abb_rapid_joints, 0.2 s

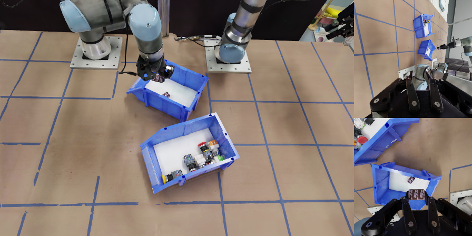R joints 115 -85 103 -98 -81 39, 348 -19 205, -22 7 -97, -24 -97 -2, 47. L joints -18 -92 -83 -138 78 78, 270 602 381, 0 -71 -71, -1 -71 71, 40. Camera 870 12 807, -49 6 -87, 2 100 6
T_ROB_R: MoveAbsJ [115.2,-84.6,103.2,-98.4,-81.2,38.7], vmax, fine, tool0;
T_ROB_R: g_MoveTo 46.8;
T_ROB_L: MoveAbsJ [-17.8,-92.3,-83.1,-138.0,78.3,77.9], vmax, fine, tool0;
T_ROB_L: g_MoveTo 40.0;

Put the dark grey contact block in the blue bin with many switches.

T_ROB_R: MoveAbsJ [114.2,-71.2,86.1,-95.3,-85.5,23.5], vmax, fine, tool0;
T_ROB_R: g_MoveTo 30.0;
T_ROB_L: g_MoveTo 39.6;
